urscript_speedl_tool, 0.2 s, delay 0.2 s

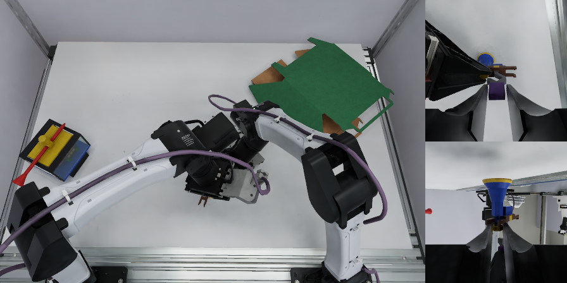R 1 772 234, -56 68 -47, 63 -1 -77, 14. L -13 720 207, 35 92 -15, -35 -2 -94, 20. Camera 860, 0 91 42, 100 0 0

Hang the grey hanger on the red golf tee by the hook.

speedl(in_tool([0.000, 0.000, 0.000, 0.00, 0.00, 0.00]), a=5) # right
rq_move(178) # right
speedl(in_tool([0.002, -0.009, 0.001, 0.03, 0.01, 0.02]), a=5) # left
rq_move(255) # left
